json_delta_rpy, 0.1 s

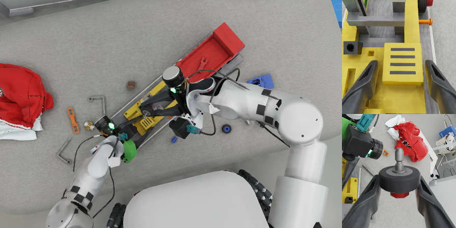R 293 30 225, 2 91 -41, 65 30 70, 29. L 277 56 47, 41 -79 -46, -89 -47 0, 41. Camera 204 9 1023, 9 -3 -100, -22 -97 1

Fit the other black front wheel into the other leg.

{"right": {"grip": 0.00}, "left": {"position": {"x": 1.0, "y": -1.0, "z": -0.4}, "grip": 1.00}}
